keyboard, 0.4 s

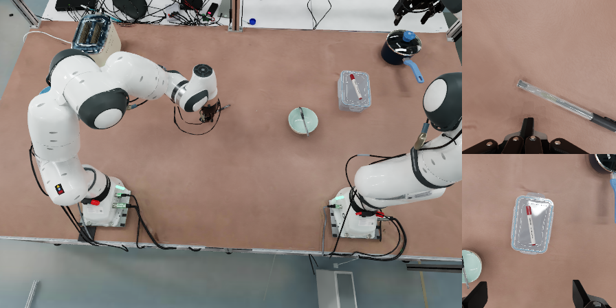R 612 673 760, 3 100 -4, 100 -3 3, 89. L -99 1110 632, 0 100 0, 58 0 82, 1. Camera 1133, 0 93 38, 100 0 0

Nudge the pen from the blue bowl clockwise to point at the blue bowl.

L> f1 x1
